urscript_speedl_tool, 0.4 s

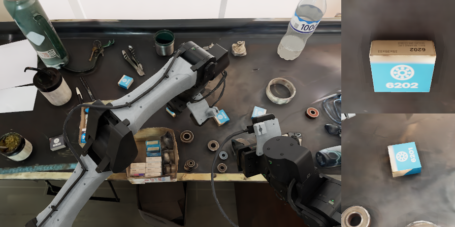R 173 573 242, -24 58 78, 96 0 29, 63. L 5 638 402, -23 94 25, -72 1 -70, 64. Camera 708, -3 87 49, 100 3 0

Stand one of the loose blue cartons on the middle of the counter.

speedl(in_tool([0.000, 0.000, 0.000, 0.00, 0.00, 0.00]), a=5) # right
rq_move(90) # right
speedl(in_tool([0.008, 0.015, 0.081, -0.01, -0.01, 0.03]), a=5) # left
rq_move(89) # left
